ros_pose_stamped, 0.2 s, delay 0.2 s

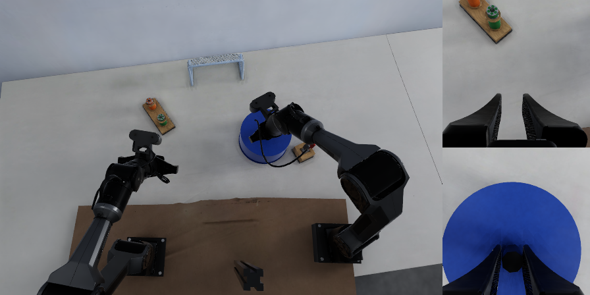R 348 -117 99, 26 13 -95, 44 -90 0, 21. L 256 227 142, 43 -11 -90, -24 -97 0, 24. Camera -11 44 991, 33 -1 -95, -7 -100 -1
right_pose: {position: {x: 0.3479, y: -0.1174, z: 0.0993}, orientation: {x: -0.963, y: -0.225, z: -0.146, w: 0.036}}
right_gripper: {position: 0.0208}
left_pose: {position: {x: 0.2559, y: 0.2275, z: 0.1420}, orientation: {x: 0.967, y: -0.117, z: 0.225, w: 0.028}}
left_gripper: {position: 0.0236}

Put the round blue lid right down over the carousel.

right_pose: {position: {x: 0.3482, y: -0.1172, z: 0.0927}, orientation: {x: -0.963, y: -0.224, z: -0.146, w: 0.036}}
right_gripper: {position: 0.0090}
left_pose: {position: {x: 0.2561, y: 0.2276, z: 0.1420}, orientation: {x: 0.967, y: -0.117, z: 0.225, w: 0.028}}
left_gripper: {position: 0.0237}
